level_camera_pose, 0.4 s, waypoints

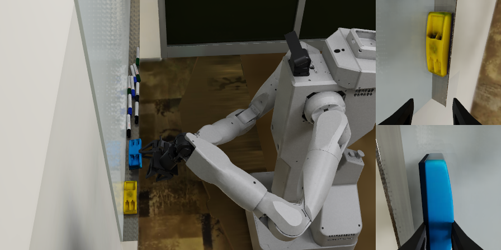R -189 1506 1307, -99 14 -7, -14 -99 -1, 26. L -130 1414 1109, -57 82 -4, 82 57 7, 42. Base. Camera 1568, 0 72 70, 100 0 0
R453877577401514493486401499026 L468853527443582496582557507042 B500500500

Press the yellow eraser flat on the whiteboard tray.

R453880572401513493487401499016 L467853527443582496582557507042
